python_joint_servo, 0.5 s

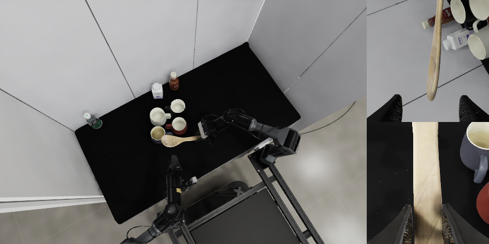R joints 31 84 -69 41 52 -58, 256 -14 213, 13 72 -68, 96 -27 -11, 22. L joints -82 42 -47 64 60 45, 205 151 314, 83 -44 -33, -11 46 -88, 46. Camera 63 186 1414, 24 -15 -96, -52 -85 0
right.servo_j([0.539, 1.466, -1.196, 0.717, 0.906, -1.017])
right.gripper.move(0.022)
left.servo_j([-1.439, 0.729, -0.822, 1.120, 1.045, 0.782])
left.gripper.move(0.046)

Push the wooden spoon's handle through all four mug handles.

right.servo_j([0.550, 1.454, -1.197, 0.805, 0.926, -1.163])
right.gripper.move(0.000)
left.servo_j([-1.238, 0.693, -0.772, 1.059, 0.796, 1.028])
left.gripper.move(0.045)
